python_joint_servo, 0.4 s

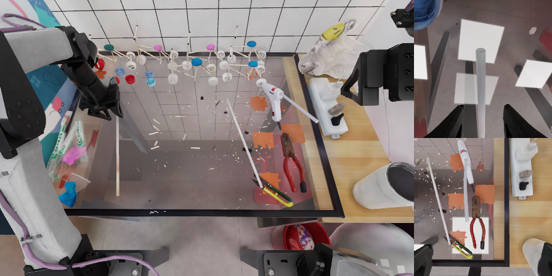R joints -12 74 90 -79 -5 -12, 272 -274 312, 45 0 -89, 1 -100 0, 90. L joints 9 132 100 -65 7 -1, 404 277 26, -10 -14 -98, 20 -97 11, 33. Camera 60 -5 564, 45 -1 -89, 0 -100 1
right.servo_j([-0.212, 1.300, 1.574, -1.387, -0.095, -0.206])
right.gripper.move(0.090)
left.servo_j([0.163, 2.311, 1.749, -1.135, 0.118, -0.025])
left.gripper.move(0.033)

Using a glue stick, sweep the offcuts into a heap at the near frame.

left.servo_j([0.171, 2.327, 1.706, -1.091, 0.144, -0.009])
left.gripper.move(0.032)
